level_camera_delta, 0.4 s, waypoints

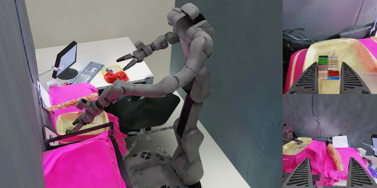R -142 1070 1918, -86 36 -36, -39 -1 92, 119. L -402 1223 1429, -69 72 0, -1 0 100, 75. Base. Camera 1276, 0 56 83, 100 0 0

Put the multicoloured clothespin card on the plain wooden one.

R500500500500500500499 L500501498500500500487 B500500500
